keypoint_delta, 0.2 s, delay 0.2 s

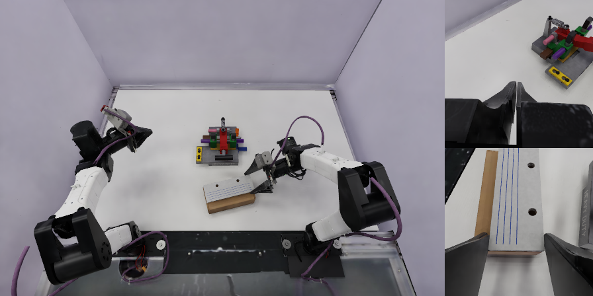R 109 769 313, -91 35 -21, -24 -4 97, 66. L -253 645 450, 70 14 71, 71 0 -70, 5. Camera 853, 1 86 51, 100 -1 0

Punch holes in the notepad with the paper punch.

R501501492490492535510500455 L500500500503500497497500503
